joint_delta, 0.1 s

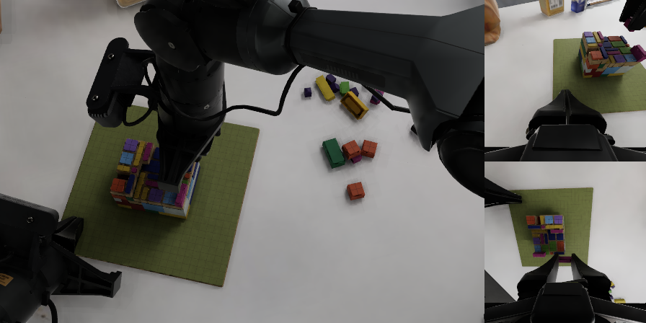R joints 56 120 -86 3 59 -22, 308 -17 71, 2 6 -100, 87 -50 -2, 22. L joints -32 103 -15 1 -43 2, 271 133 13, 62 -40 -68, -54 -84 0, 0. Camera 8 -3 688, 39 -9 -92, -27 -96 -2

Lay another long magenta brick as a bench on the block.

R504495513503485487490 L498499498497520499500
